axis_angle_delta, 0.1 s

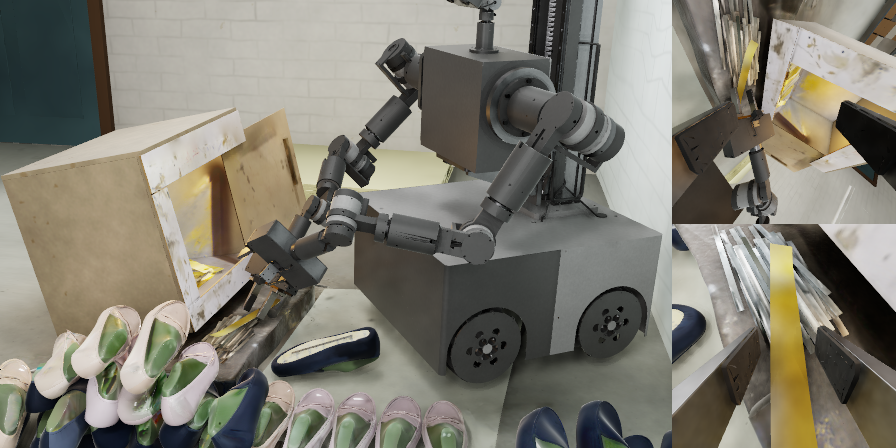R 537 -122 33, 58 23 -78, 44 -90 6, 45. L 567 51 224, 34 -80 -49, 66 -17 73, 85. Camera 960 1612 909, -33 -88 -34, -94 35 0

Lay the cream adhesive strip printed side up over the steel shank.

right position: 0.0 0.1 -0.1; rotation: 0.96 0.28 0.06 1.6; gripper: 3.7
left gripper: 8.6
